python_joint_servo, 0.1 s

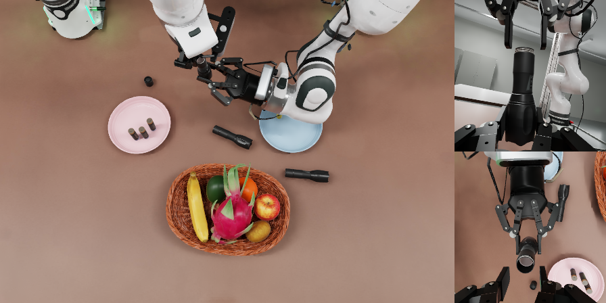R joints 29 13 20 -92 6 98 -24, 367 -54 345, -19 5 -98, 94 -29 -19, 42. L joints -18 36 -20 -121 -110 94 147, 353 -42 245, -23 -93 28, -94 29 20, 38. Camera 856 33 1050, -33 -2 -94, 0 100 -2
right.servo_j([0.510, 0.224, 0.354, -1.604, 0.101, 1.717, -0.421])
right.gripper.move(0.042)
left.servo_j([-0.308, 0.636, -0.341, -2.110, -1.915, 1.636, 2.569])
left.gripper.move(0.038)

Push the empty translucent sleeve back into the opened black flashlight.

right.servo_j([0.511, 0.242, 0.355, -1.508, 0.095, 1.634, -0.412])
left.servo_j([-0.255, 0.605, -0.295, -2.159, -1.845, 1.572, 2.560])
left.gripper.move(0.000)
